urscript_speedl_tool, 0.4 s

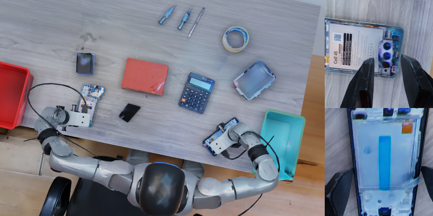R 240 1479 -34, -15 98 -11, -61 0 80, 74. L -309 1454 32, 34 94 -6, -13 -1 -99, 25. Camera 1498, 0 100 5, 100 0 0

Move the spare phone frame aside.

speedl(in_tool([-0.002, -0.001, 0.002, 0.00, 0.00, 0.00]), a=5) # right
rq_move(0) # right
speedl(in_tool([0.000, 0.000, 0.000, 0.00, 0.00, 0.00]), a=5) # left
rq_move(176) # left
